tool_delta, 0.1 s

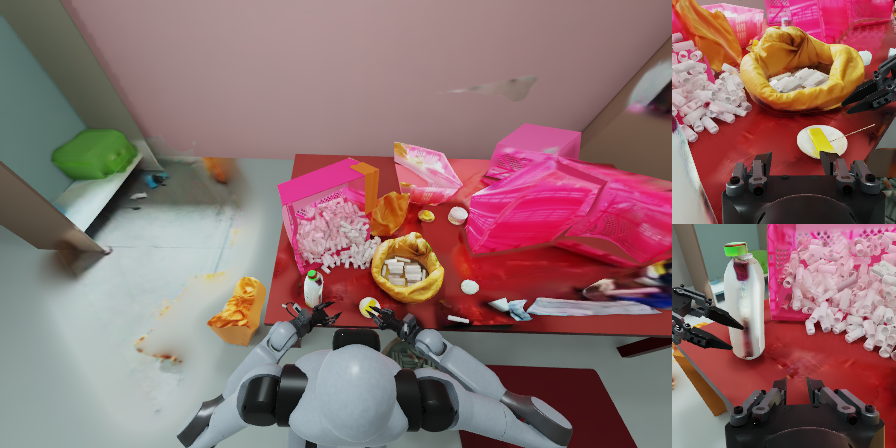R 170 1155 436, -64 46 62, 71 5 70, 23. L 30 1151 440, 69 49 54, 62 0 -79, 55. Camera 1294, 2 78 62, 100 -2 0

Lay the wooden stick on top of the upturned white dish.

R478517484502494500499 L494512528500498501499
